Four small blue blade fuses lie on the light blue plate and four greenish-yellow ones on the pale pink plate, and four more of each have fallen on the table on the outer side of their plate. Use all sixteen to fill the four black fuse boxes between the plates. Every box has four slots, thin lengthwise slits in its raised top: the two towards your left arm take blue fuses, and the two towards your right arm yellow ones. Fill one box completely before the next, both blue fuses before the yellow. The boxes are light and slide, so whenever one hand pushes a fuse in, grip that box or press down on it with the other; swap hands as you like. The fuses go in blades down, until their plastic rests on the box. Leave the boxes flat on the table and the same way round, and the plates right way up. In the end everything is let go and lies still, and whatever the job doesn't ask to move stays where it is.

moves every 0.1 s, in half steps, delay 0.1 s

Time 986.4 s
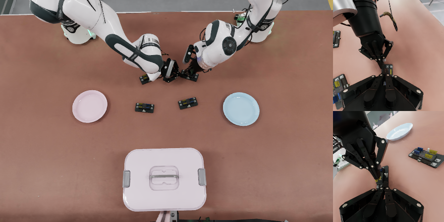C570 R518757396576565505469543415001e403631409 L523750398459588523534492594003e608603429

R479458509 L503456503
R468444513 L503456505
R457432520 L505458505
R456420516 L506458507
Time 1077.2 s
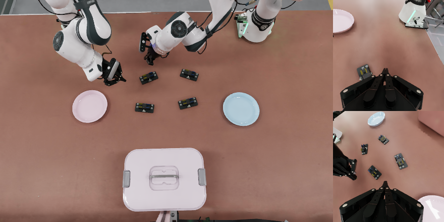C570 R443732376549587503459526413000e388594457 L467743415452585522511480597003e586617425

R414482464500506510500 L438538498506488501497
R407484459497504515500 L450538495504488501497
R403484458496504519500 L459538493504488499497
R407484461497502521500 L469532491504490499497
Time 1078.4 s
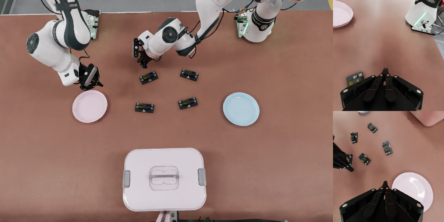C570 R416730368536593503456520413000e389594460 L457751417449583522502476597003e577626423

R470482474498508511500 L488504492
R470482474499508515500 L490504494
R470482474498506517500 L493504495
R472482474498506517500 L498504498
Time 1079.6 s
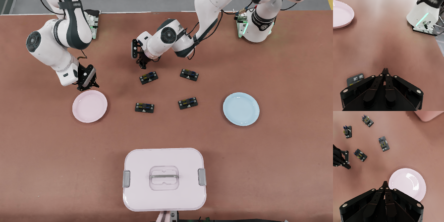C570 R412729367528596503454516413000e392595462 L456752416449584521501476597003e577627423

R487486478499506504500
R489486478499506504500
R489486480499506504500
R489486480499506504500
R489486478499506504500
R489486478499506504500
R489486478499508504500
R489486478499508504500
R491486477499508504500
R491486477499506504500
R491486477499506504500
R489484478499508504500
R489484478499508504500
R489484478499508504500
R489484478499508504500
R489484478499508504500
R489484478497506505500
R489486478497506505500
R489486478497506505500
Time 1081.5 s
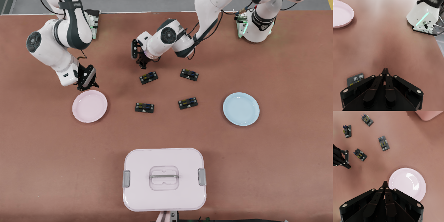C570 R412729367528596503454516413000e392595462 L456752416450584521501476597003e577627423

R489486478497506505500
R489486478497506505500
R489486478497506505500
R489486480498506502500
R491490486
R494494493
R498498498
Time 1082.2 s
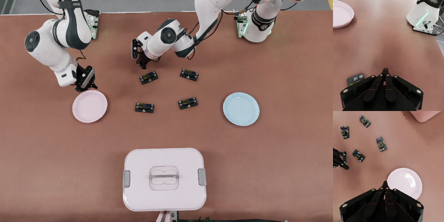C570 R411728364527596501452514413000e392595462 L456752416450584521501476597003e577627423

hold
hold
hold
L500506500
L500512500
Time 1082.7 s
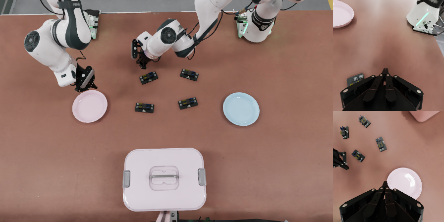C570 R411728364527596501452515414000e392595462 L456752416450584521501476597003e577627423

L500518500
L500522500
L500524500
L498522498
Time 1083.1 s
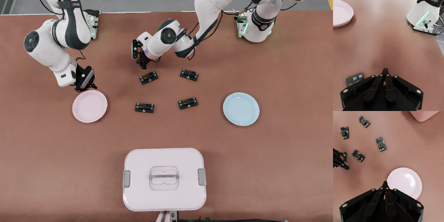C570 R411727364527596502452515414000e392595462 L456753416450584522501475597003e577628423

L495518497
L495516495
L492514494
L492512494
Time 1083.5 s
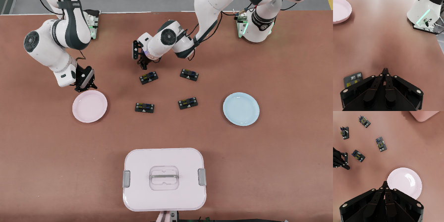C570 R411727364527596502452515414000e392595462 L457755417451584522501475597003e576628422

L492512494
L492510494
L492510494498498502537
L492510492498498502537
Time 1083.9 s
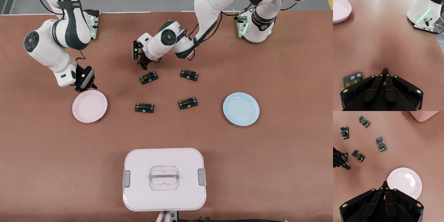C570 R411727364527596502452515414000e392595462 L457755417451584522501475597003e576629422

L492508494498498502537
L490508494498498502525
L490508494498500502512
L490510494
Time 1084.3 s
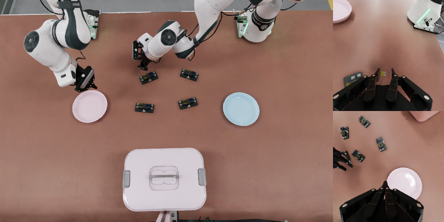C570 R411727364527596502452515414000e392595462 L457755417451584522501475597041e576629422

L492510494
L493510495
L493510495
L493510495
L493508495
L493508495
L493496495
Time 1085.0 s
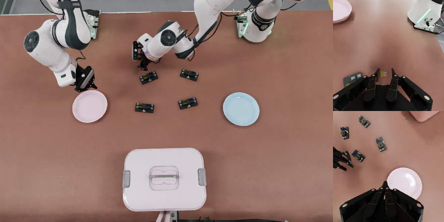C570 R411727364527596502452515414000e392595462 L457756416451584523501475597040e576629422

L495486495
L495468497
L498454498
L502442502
